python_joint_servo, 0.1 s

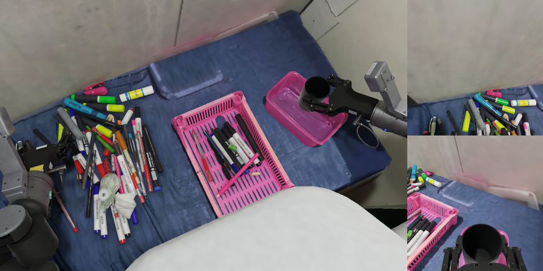R joints -63 61 19 -99 52 -23 23, 335 -377 147, 82 43 -38, 46 -89 0, 57. L joints 8 17 3 -125 -25 61 7, 460 205 213, 78 -15 -61, -16 -99 3, 70. Camera 102 29 906, 31 -15 -94, -44 -90 0
right.servo_j([-1.095, 1.056, 0.339, -1.720, 0.902, -0.394, 0.397])
right.gripper.move(0.057)
left.servo_j([0.145, 0.291, 0.060, -2.180, -0.429, 1.061, 0.129])
left.gripper.move(0.070)

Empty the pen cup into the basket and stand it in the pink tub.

right.servo_j([-1.094, 1.057, 0.337, -1.719, 0.902, -0.396, 0.398])
right.gripper.move(0.016)
